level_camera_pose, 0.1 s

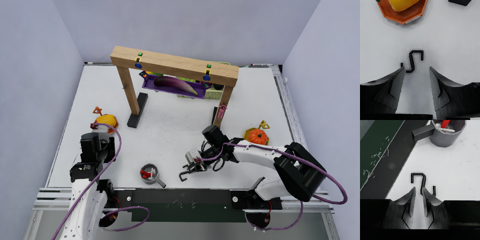R 53 895 281, -80 49 -35, -42 -4 91, 15. L -305 878 359, -8 69 72, 100 5 6, 47. Camera 944, 1 86 51, 100 -1 0
R513724320420549465458496591015 L424719340492569572600505506047

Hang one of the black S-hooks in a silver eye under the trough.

R514725316422548461455501590014 L425724340496572569600502504046
